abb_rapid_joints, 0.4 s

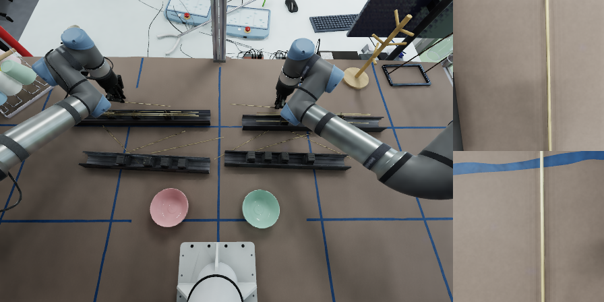R joints 52 -41 52 -70 123 143, 698 -275 24, 0 0 -100, -99 10 0, 19. L joints -60 -133 -47 -119 -128 -125, 727 436 28, 0 0 -100, 99 -10 0, 20. Camera 164 -16 808, 37 -2 -93, -1 -100 2
T_ROB_R: MoveAbsJ [52.2,-40.8,51.9,-70.0,122.6,143.1], vmax, fine, tool0;
T_ROB_R: g_MoveTo 19.3;
T_ROB_L: MoveAbsJ [-59.9,-133.3,-46.7,-118.7,-128.2,-124.8], vmax, fine, tool0;
T_ROB_L: g_MoveTo 19.6;

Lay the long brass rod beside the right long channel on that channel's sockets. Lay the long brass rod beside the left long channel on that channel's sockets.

T_ROB_R: MoveAbsJ [51.7,-40.4,50.4,-68.5,122.2,143.6], vmax, fine, tool0;
T_ROB_L: MoveAbsJ [-59.3,-134.0,-44.2,-120.8,-127.9,-125.4], vmax, fine, tool0;
